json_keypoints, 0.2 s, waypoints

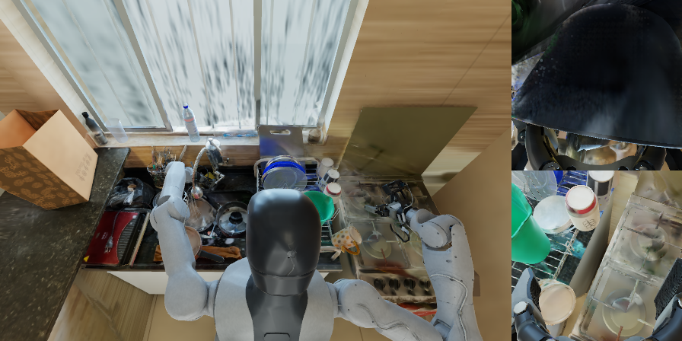R 361 -440 441, 76 34 -56, 41 -91 -1, 121. L 643 320 184, 38 -45 -81, 63 76 -12, 81. Camera -121 43 1246, 62 1 -78, 1 -100 0
{"right": {"points": [269.9, -480.7, 507.9, 332.4, -375.5, 441.7, 389.4, -504.1, 440.8]}, "left": {"points": [597.4, 373.2, 281.6, 674.9, 358.2, 178.2, 611.1, 281.3, 190.5]}}

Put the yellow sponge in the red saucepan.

{"left": {"points": [593.1, 375.7, 290.2, 667.8, 358.4, 186.6, 607.9, 286.5, 198.2]}}
